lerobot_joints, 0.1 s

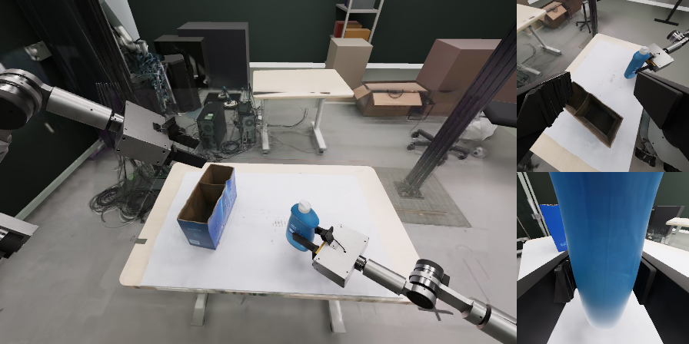R joints 132 -53 -117 -93 41 6 1, 629 -129 114, 65 73 -21, 75 -67 0, 45. L joints -5 50 -59 -99 -74 79 -2, 700 155 361, 29 -70 -65, -92 -39 1, 72. Base. Camera 296 -2 680, 72 1 -69, 1 -100 0
{"right_j1.pos": 132.2, "right_j2.pos": -52.6, "right_j3.pos": -117.1, "right_j4.pos": -93.3, "right_j5.pos": 40.9, "right_j6.pos": 6.0, "right_j7.pos": 0.7, "right_grip.pos": 63, "left_j1.pos": -5.0, "left_j2.pos": 49.6, "left_j3.pos": -59.3, "left_j4.pos": -99.2, "left_j5.pos": -74.1, "left_j6.pos": 78.6, "left_j7.pos": -1.5, "left_grip.pos": 100, "forward.pos": 0.0, "left.pos": 0.0, "turn_left.pos": 0.0}

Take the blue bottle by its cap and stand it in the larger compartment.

{"right_j1.pos": 128.8, "right_j2.pos": -60.1, "right_j3.pos": -106.1, "right_j4.pos": -98.7, "right_j5.pos": 36.6, "right_j6.pos": 16.7, "right_j7.pos": -2.0, "right_grip.pos": 0, "left_j1.pos": -7.9, "left_j2.pos": 56.2, "left_j3.pos": -53.0, "left_j4.pos": -102.8, "left_j5.pos": -63.9, "left_j6.pos": 78.7, "left_j7.pos": -15.0, "left_grip.pos": 100, "forward.pos": 0.0, "left.pos": 0.0, "turn_left.pos": 0.0}
